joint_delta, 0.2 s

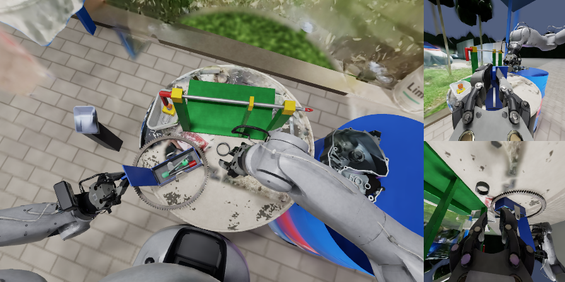R joints -9 -54 10 -107 162 11 -71, 388 -11 118, 12 38 -92, -99 15 -6, 26. L joints 70 -15 -6 -105 45 9 88, 250 233 182, 62 -62 49, -71 -70 1, 6. Camera 233 -4 805, 27 8 -96, 28 -96 0

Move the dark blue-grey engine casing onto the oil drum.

R506546507513510607520499 L500500500500500500500494
